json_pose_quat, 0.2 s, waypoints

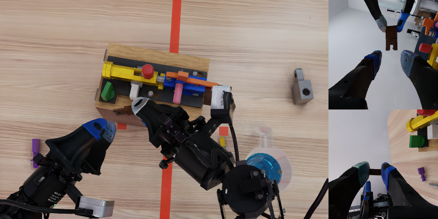R 269 47 264, 60 75 -28, -12 -26 -96, 16. L 241 93 253, 74 -65 19, 3 -25 -97, 27. Camera 128 1 819, 24 1 -97, 6 -100 0
{"right": {"position": [0.269, 0.047, 0.264], "rotation": [0.557, -0.764, 0.240, -0.219], "gripper": 0.016}, "left": {"position": [0.241, 0.093, 0.253], "rotation": [0.258, -0.311, 0.557, -0.725], "gripper": 0.027}}

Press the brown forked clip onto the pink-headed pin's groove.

{"right": {"gripper": 0.000}, "left": {"position": [0.235, 0.099, 0.250], "rotation": [0.257, -0.315, 0.557, -0.724]}}
